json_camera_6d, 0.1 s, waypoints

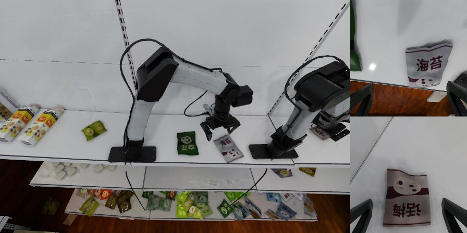R 719 58 745, 60 32 74, 39 68 -62, 98. L 188 78 666, 9 77 63, 94 -27 19, 98. Camera 617, 2 -67 -74
{"right": {"position": [0.719, 0.058, 0.745], "rotation": [0.702, -0.656, -0.278, 0.392, 0.681, -0.618], "gripper": 0.098}, "left": {"position": [0.188, 0.078, 0.666], "rotation": [-0.317, -0.577, 0.753, 0.944, -0.269, 0.192], "gripper": 0.098}}

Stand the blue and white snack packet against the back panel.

{"right": {"position": [0.723, 0.054, 0.742], "rotation": [0.697, -0.659, -0.285, 0.393, 0.682, -0.617], "gripper": 0.098}, "left": {"position": [0.218, 0.097, 0.667], "rotation": [-0.350, -0.521, 0.778, 0.930, -0.290, 0.224], "gripper": 0.098}}
